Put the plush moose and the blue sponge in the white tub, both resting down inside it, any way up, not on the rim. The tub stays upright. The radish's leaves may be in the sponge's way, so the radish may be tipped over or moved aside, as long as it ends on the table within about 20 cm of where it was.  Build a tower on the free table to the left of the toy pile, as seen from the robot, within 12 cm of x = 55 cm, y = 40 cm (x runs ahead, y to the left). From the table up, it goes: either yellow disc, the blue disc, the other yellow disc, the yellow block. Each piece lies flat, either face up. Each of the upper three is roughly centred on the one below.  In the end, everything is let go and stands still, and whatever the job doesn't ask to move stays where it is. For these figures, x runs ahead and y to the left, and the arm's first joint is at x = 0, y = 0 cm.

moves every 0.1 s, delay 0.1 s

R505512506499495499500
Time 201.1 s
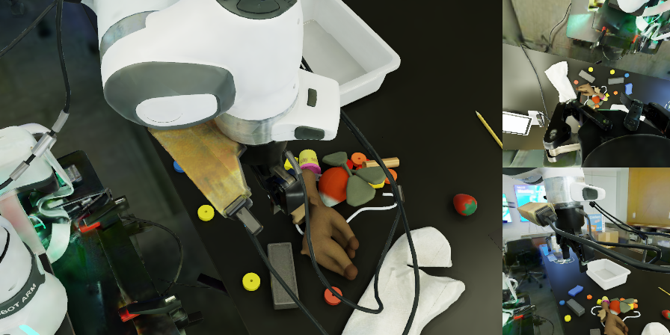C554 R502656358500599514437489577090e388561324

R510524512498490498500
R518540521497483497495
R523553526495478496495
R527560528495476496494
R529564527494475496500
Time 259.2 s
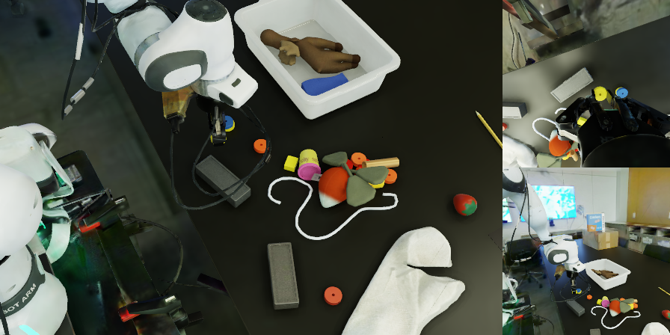C554 R482742451500600503484497599033e429588402

R510505563496502501490
R509516546495502500490
R507525532495502500490
R504525515495503500490
R501520505495503500490
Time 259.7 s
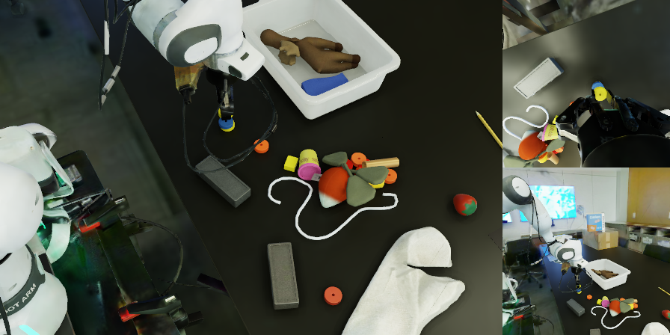C554 R485747470500600503484497599033e428599410

R499510502496503500490
R498501502497503501490
R497495502498503501490
R496495500497503501490
R496495499497503501490
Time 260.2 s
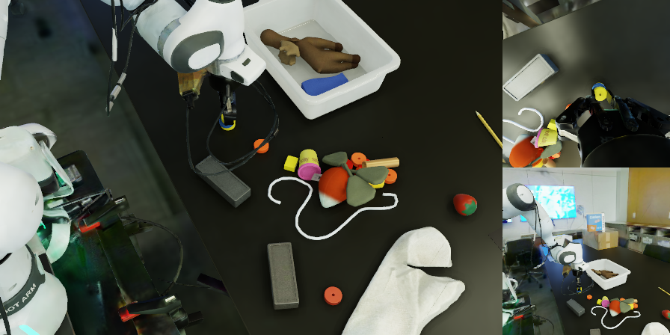C554 R486752472501600502484498599033e429604412

R496495498497503501490
R496496498497502501490
R498496498
R499496498
R500496499
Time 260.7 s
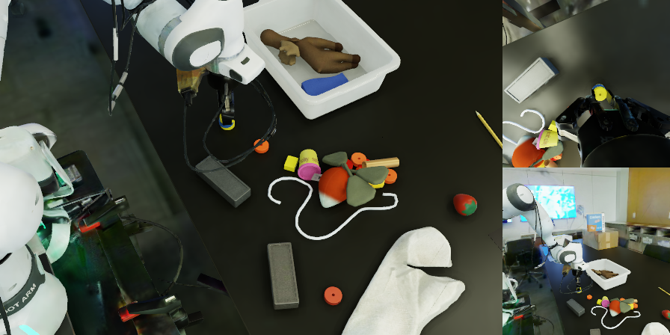C554 R485752472500600500486500599033e429604413

R500496499
R499497499
R499497499
R499498499
R499498499
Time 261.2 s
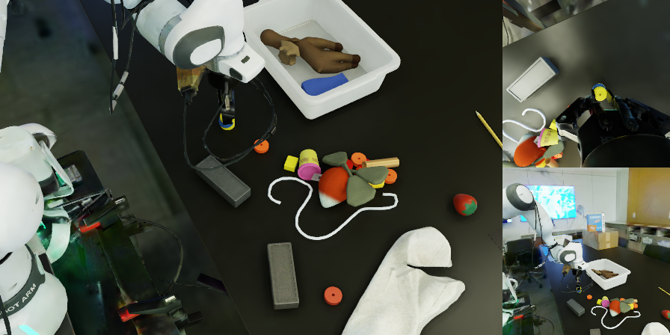C554 R485752472500600499486501599033e428604413

R499498499
R499498499
R499498499
R499499498
R499499498
R499500498
R499500498
hold
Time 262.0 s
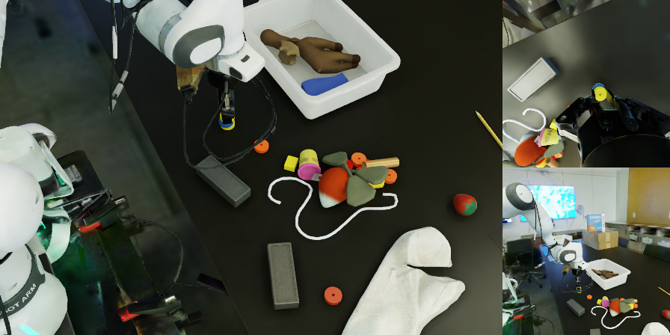C554 R485751472500600499486501599033e428604412

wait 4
R500502502
R500505503
R500506503
R500507503
R500508503
R500508503
R500509503501500500519
R501509503501500500519
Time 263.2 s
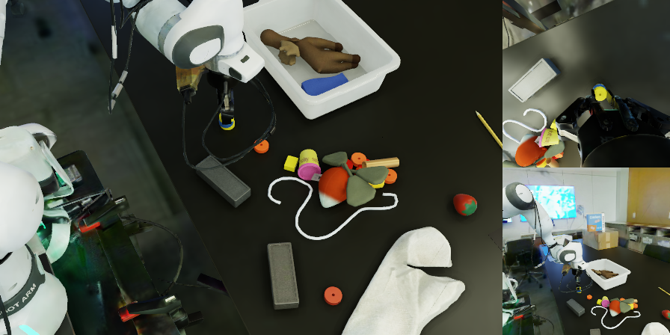C554 R485751471500600499486501599033e428604412

R501509503501500500519
R502508503501500499513
R502506503
R502504503
R503498504
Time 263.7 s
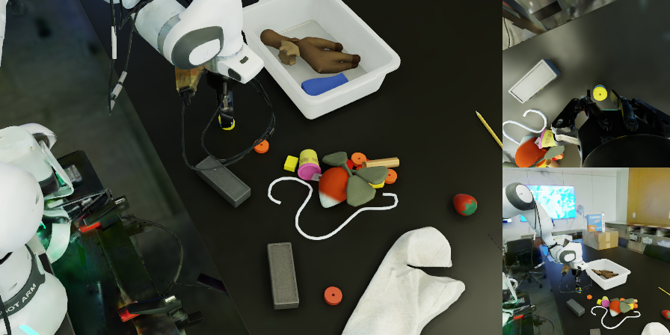C554 R484752471499600499486501599052e428604412

R503492504
R508482500
R513471496501502499500
R527472483501508499500
R538477469500514500500
R545485458500519501500
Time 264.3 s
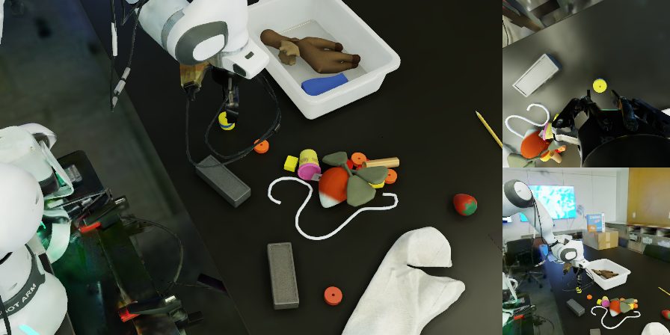C554 R489747470501600500489500599052e429602411

R549492454500521502500
R549496455500522503500
R547497458501522503500
R545500462501523502500
R544503465501523502500
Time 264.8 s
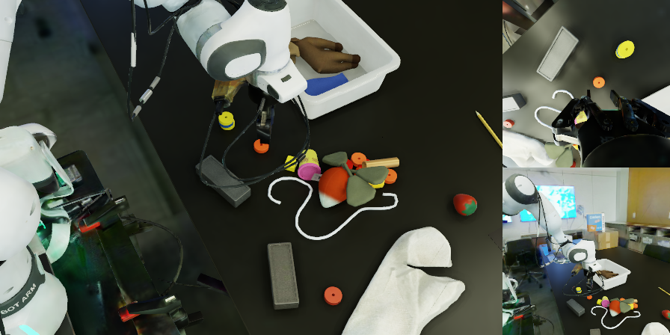C554 R510745452501600499514501599052e438600407

R534516475501517502500
R526529485501512501500
R515531496501507501500
R508528505501504501500
R505520510502502500500
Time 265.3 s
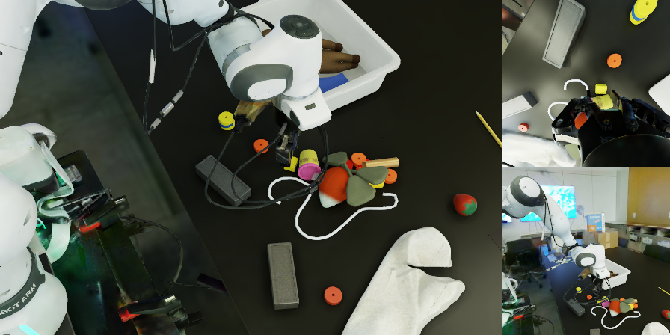C554 R520750441500600498530502595052e445603405

R505513512503502500500
R506507511503502499500
R507505510503502499500
R507504509503502499500
R506504508503502499500
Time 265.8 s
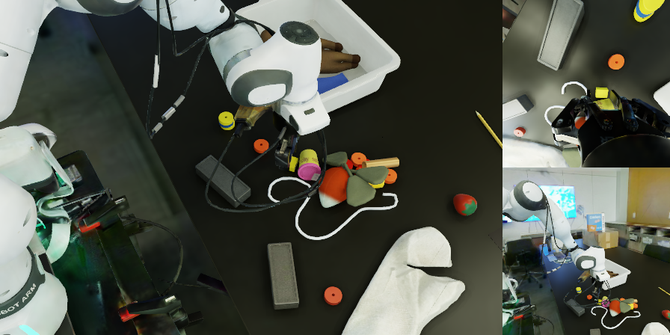C554 R520753441499600497530503596052e446606406

R506504508503502499500
R506504507502502499500
R506504506
R505504504
R503503502
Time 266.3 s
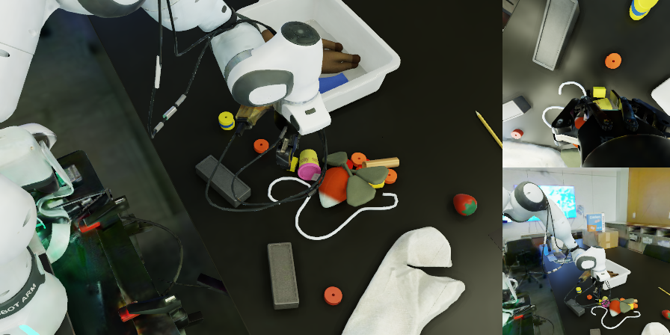C554 R521753443500600499531501595052e446607406

R501501501
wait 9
R499505499500501500500
R499511498
R499514498
R500516498
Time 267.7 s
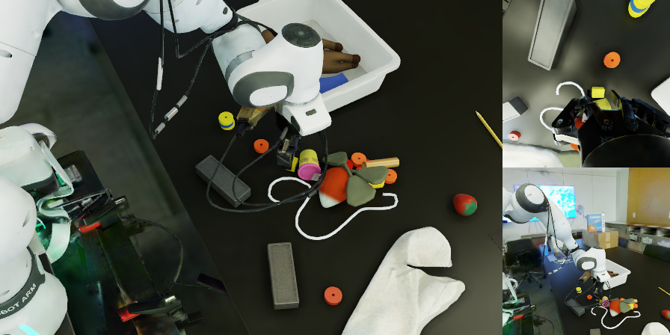C554 R521755444500600499532501595052e447609407

R501513499
R502510500
R503507501
R504505502
R504505502501501500460
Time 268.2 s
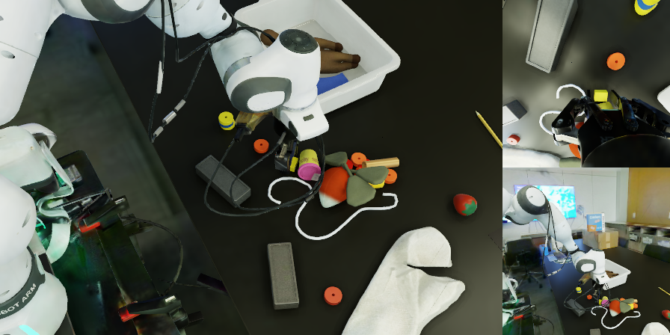C554 R520757443500600499532501595052e447610407

R504505502501501500460
R503505501501500500460
R502504500500500500460
R501502500500500500470
R500502500500500500471
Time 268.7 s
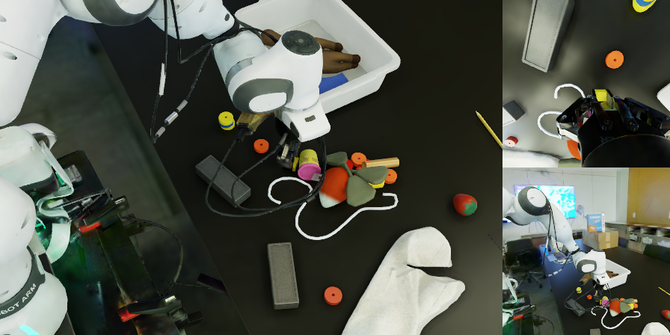C554 R521758443500600500533500594029e448610407

R500502499500500500471
R499502499
R499502499
R499502499
R499502499
R499500500
R498498500
R495481501
R492464502
R481447510
R469431516
R450438526
R434452532497501503490
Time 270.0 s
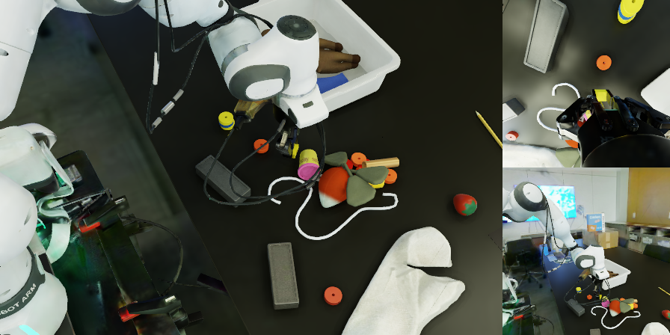C554 R520750449502600502532497595029e443606407

R426467534496501503490
R427478533496501502490
R431485531495502501490
R436488530496502501490
R452499520496502501490
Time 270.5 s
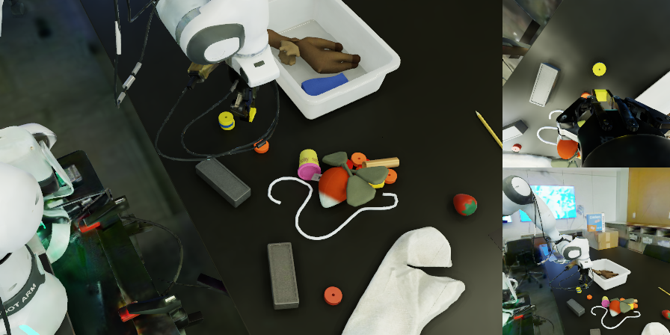C554 R495743468500600503531497595029e430600410

R467511511496502501490
R485514500496502501490
R498512496497502500490
R504505497498502499490
R504499499
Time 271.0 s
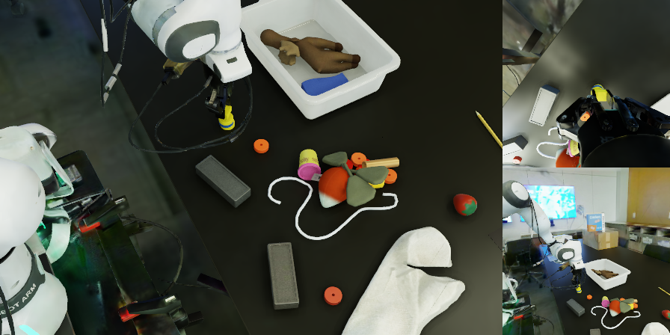C554 R483749472499600501531500595029e424602413

R502495501
R500493501
R500493501
R500493501
R500493501
R500493501
R500493500
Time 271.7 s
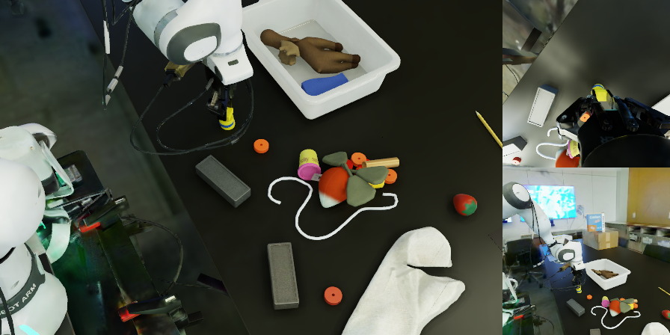C554 R484749472500600501532500595029e424604413

R500494499
R499494498
R499495498
R499495498
R498496497
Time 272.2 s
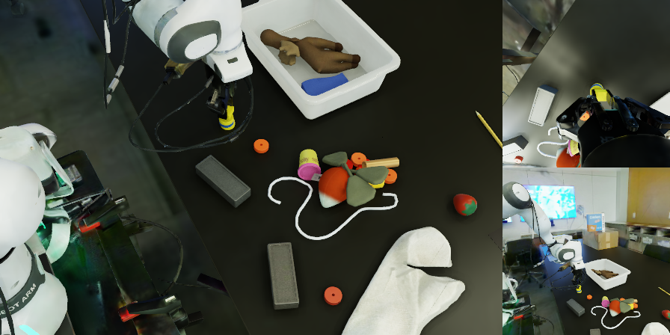C554 R485749473501600500533500595029e424603413

R498497497
R497499496
R497500496
R497500496
R497500498
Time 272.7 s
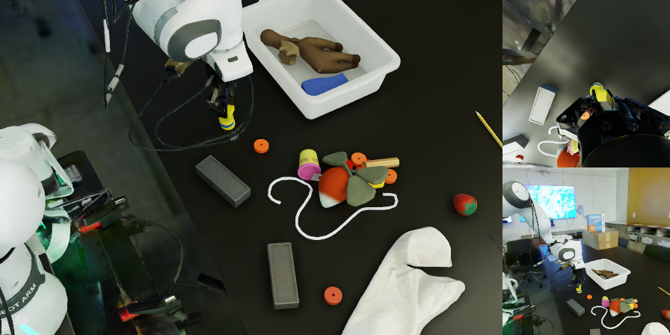C554 R485748473501600500533500594029e425603413

R498500499
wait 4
R500502500
R500504500
R500505500
R501506500
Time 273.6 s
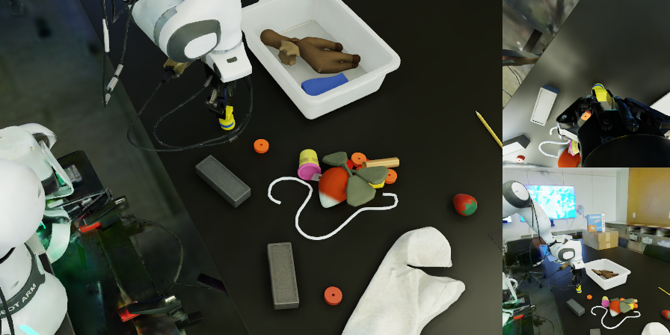C554 R484748472500600500533500594029e425602413

R502507500
R503507500
R503507501500500500520
R504507501500500499520
R504506501500500499520
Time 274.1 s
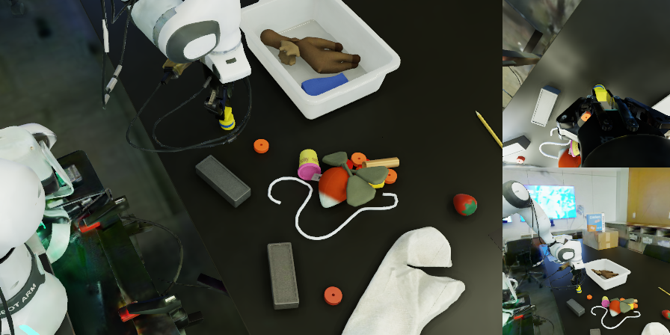C554 R483748472499600500533501595032e425602413

R504506501500500499513
R504504501500500499505
R504502501
R504497502
R504492502
R503478502
R503464502
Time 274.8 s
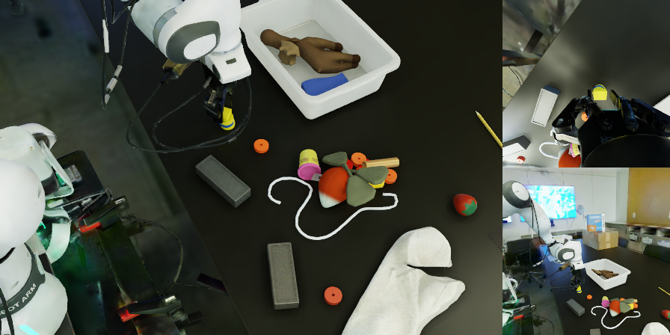C554 R483748472499600500533501595049e424601412

R497447496500500500512
R489435489500501500512
R478430479500501500528
R469430472499501500519
R470447474499501501518
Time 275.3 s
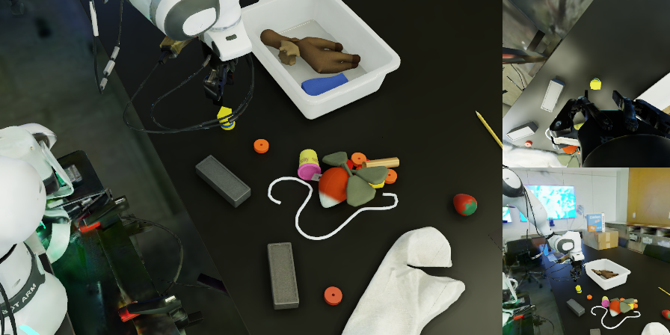C554 R483731471501600500531500595066e421591406

R476464479500502501509
R485481485
R494491489
R498496493
R500497496
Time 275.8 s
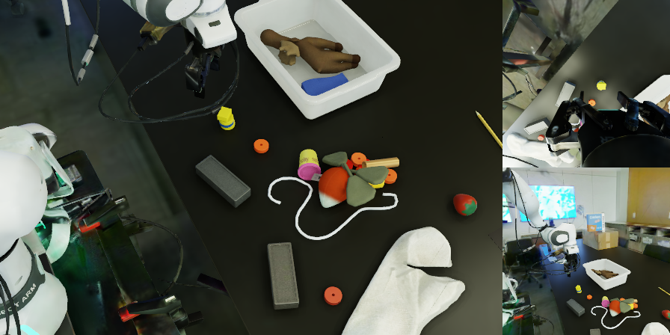C554 R476720466499600500532500595080e417580398

R500496499
R500496500
R500496500
R500497500
R500498500
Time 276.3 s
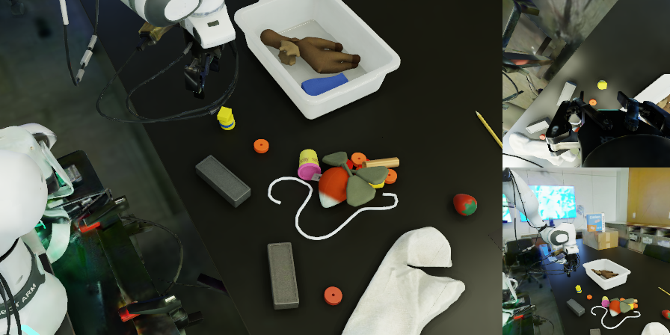C554 R476720466500600500533500595080e416580398

hold
hold
hold
hold
hold
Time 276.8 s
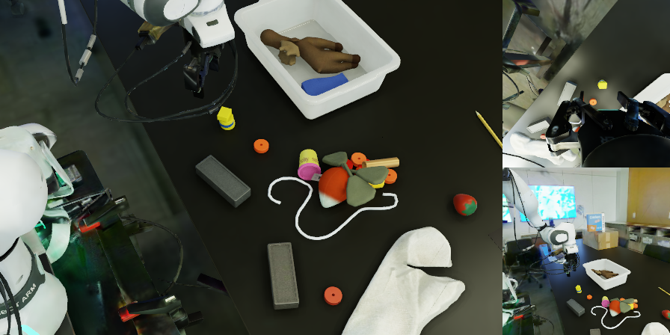C554 R476719465500600500533500594080e416580397

hold
hold
hold
hold
hold
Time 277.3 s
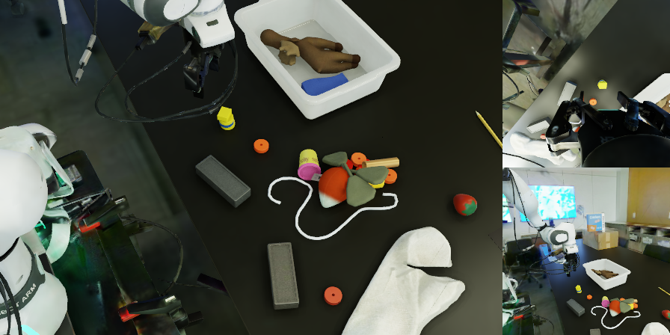C554 R476719465500600500533500594080e416580397

hold
hold
hold
hold
hold
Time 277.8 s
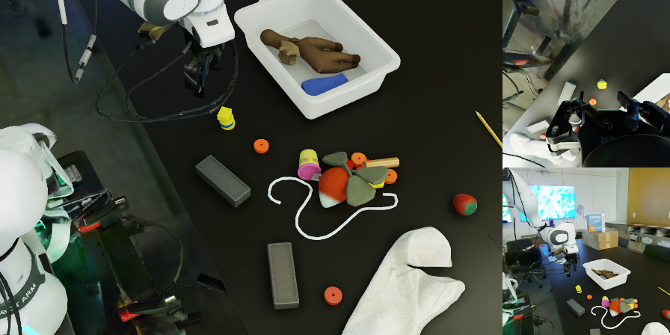C554 R476719465500600500533500594080e416580397

done
